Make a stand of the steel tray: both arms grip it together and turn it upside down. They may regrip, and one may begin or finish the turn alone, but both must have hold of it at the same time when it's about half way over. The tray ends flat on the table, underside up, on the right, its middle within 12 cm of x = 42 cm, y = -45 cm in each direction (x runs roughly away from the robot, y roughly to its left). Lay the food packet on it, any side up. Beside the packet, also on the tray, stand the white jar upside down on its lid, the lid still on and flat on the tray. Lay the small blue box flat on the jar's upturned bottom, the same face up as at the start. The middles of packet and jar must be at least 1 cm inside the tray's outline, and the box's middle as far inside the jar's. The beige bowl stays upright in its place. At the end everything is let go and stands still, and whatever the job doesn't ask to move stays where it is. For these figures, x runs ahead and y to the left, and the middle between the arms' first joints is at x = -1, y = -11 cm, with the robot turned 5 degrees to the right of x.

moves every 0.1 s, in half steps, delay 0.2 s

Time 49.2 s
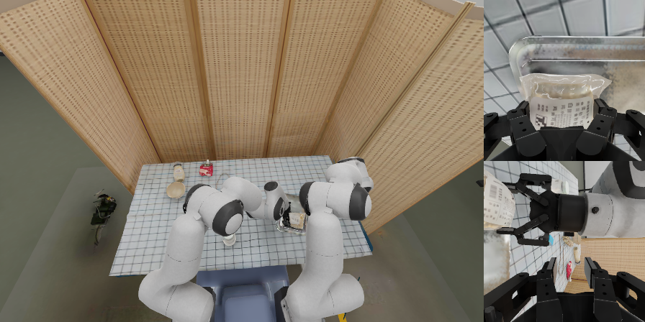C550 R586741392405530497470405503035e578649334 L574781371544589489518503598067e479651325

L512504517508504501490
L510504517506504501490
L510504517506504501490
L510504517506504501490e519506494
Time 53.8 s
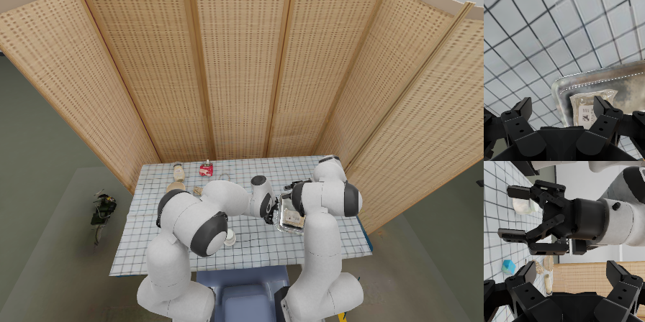C550 R556735388403506476494400501085e572651335 L546764367532594491541495591076e467631305

R476484496503494510500 L413488462505518516500
R490488497501496506500 L407488461505522516500
R496490500 L395488458506524519500
R498490500 L415490466505518516500
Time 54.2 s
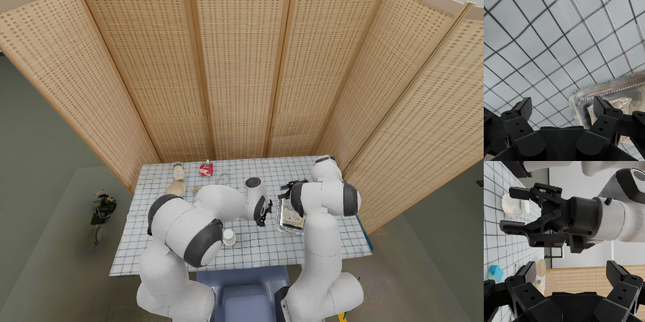C550 R551734387404501473499400501085e572652335 L535763362527596491549494587076e464628298

R498490500 L411488464505518516500
R498492500 L407488463506522517500
R500494500 L395486460506524519500
R502496500 L413488468505518516500
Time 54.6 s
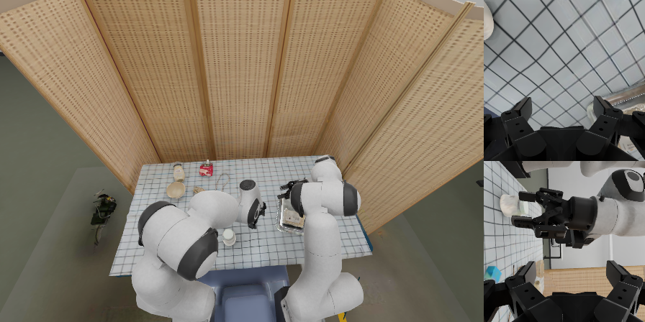C550 R551733387404500473500400501085e572652335 L524762358521597492558494582076e462625291

R502498500 L411486468505518516500
L407486465506520517500
L395486462506524519500
L415486468505518514500
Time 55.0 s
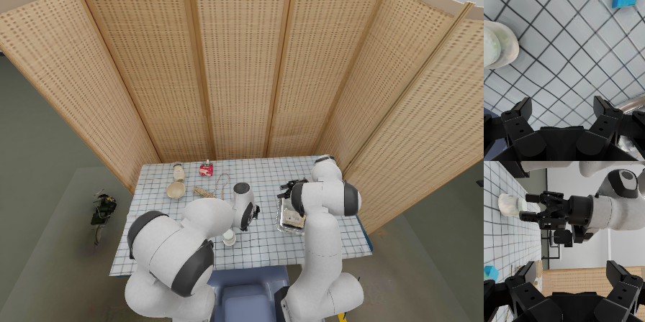C550 R551733388404499473501400500085e572652336 L513762355515599494565494576076e461623283

L411484468505518516500
L415484468505518514500
L415486468505518514500
L420486471505516514500
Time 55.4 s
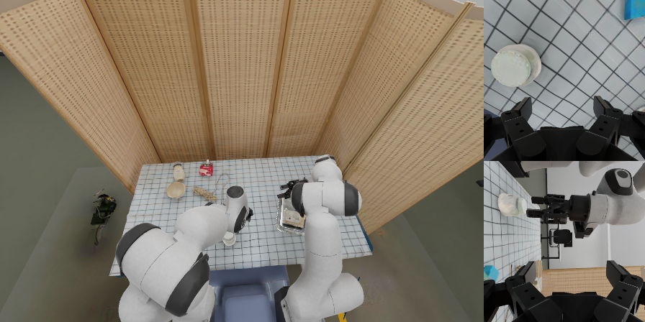C550 R551733388404499473501400500085e573652336 L502761351510599496572496569076e459621275

L436488476503512512500
L446488479503510512500
L452490481501510510500
L455490484501508510500
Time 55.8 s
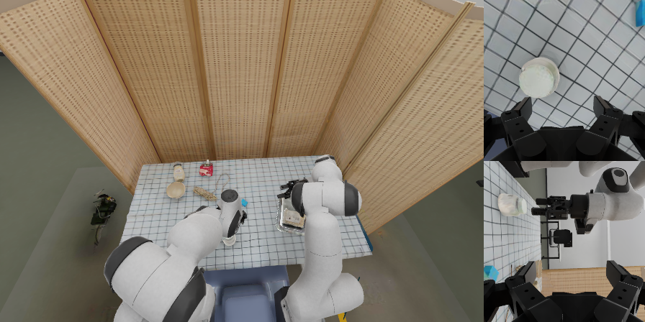C550 R551733388404499473501400500085e573652336 L494760348506600499577496564076e458621268

L459490486499508508500
L461490486499506508500
L463492487499506508500
L465492487499506508500
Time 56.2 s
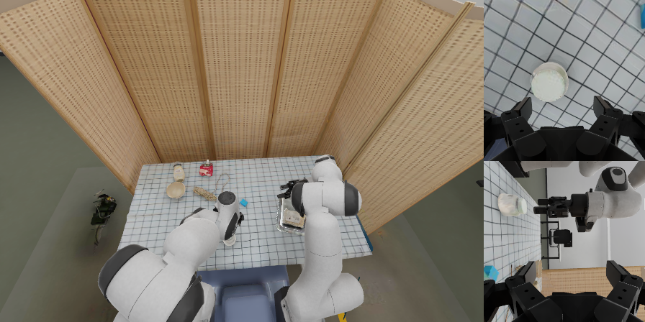C550 R551733388404499472501400500085e573652336 L490760347504600500579497561076e457621264

L467492489499506508500
L473492489499504508500
L477492492499502506500
L481494492497502506500
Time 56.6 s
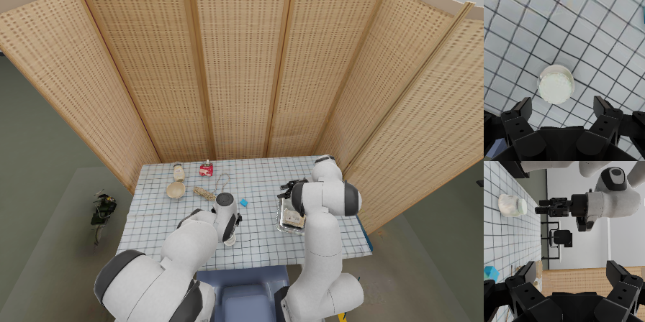C550 R551733387404499472500400500085e573652336 L487759346503600501580498560076e457621262

L482494494497502506500
L484494495497502506500
L484494495
L488494497
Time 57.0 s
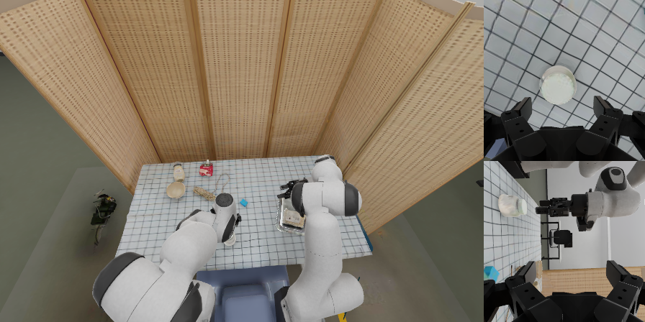C550 R551733387404499472500400500085e573652336 L487759345502600501581498559076e457621261

L492496497
hold
hold
hold
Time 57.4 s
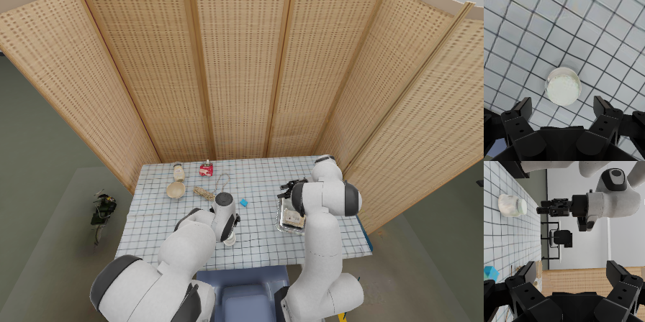C550 R551733387404499472500400500085e573652335 L485758345500600500582500558076e456621260

hold
L504502498
L504502498
L504502500
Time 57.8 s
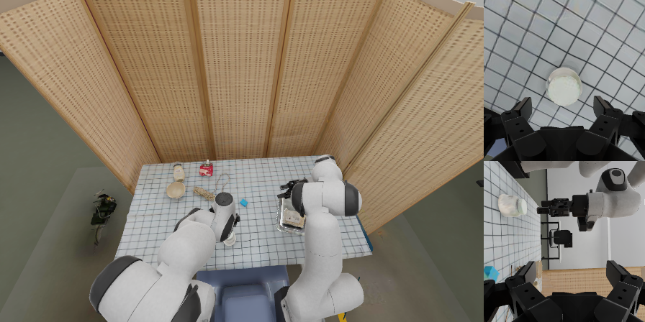C550 R551733387404499472500400500085e573652335 L485758345500600500581500559076e456621260

L504502500
L504502500
L504502500
L504524500
L504540502
L504554504
L503556506
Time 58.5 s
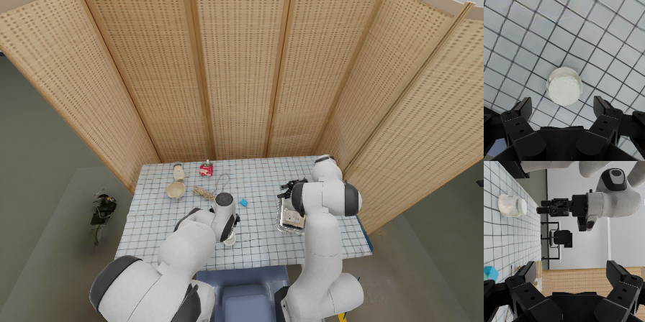C550 R551733387404499472500400500085e573652335 L485759345499600499581501559076e457621261

L503552508
L503544510
L501536512
L499532514
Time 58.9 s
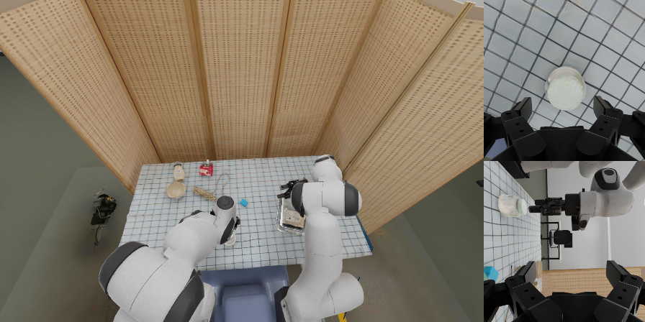C550 R551733387404499472500400500085e573652335 L485766344499600499581502558076e457621268

L499530514
L499528514
L501528512
L501522512
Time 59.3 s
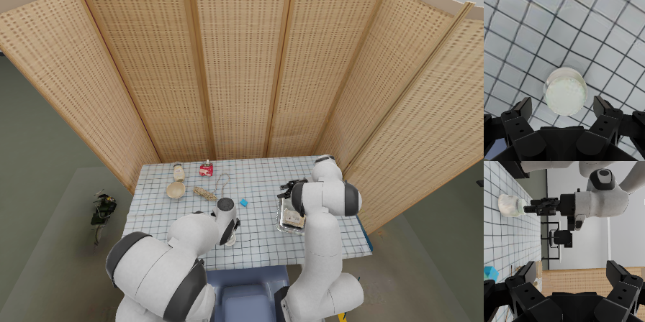C550 R551733387404500472500400500085e573652335 L485770344499600499581502558076e458621274

L501518512
L501512514
L501508514
L501506514
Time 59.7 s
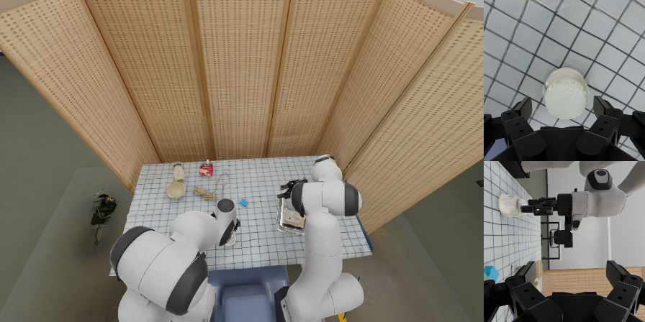C550 R551733388404500472500400500085e573652335 L485771344499600498581502558076e458621276

L501506514
L499506512
L499506508
L501504506
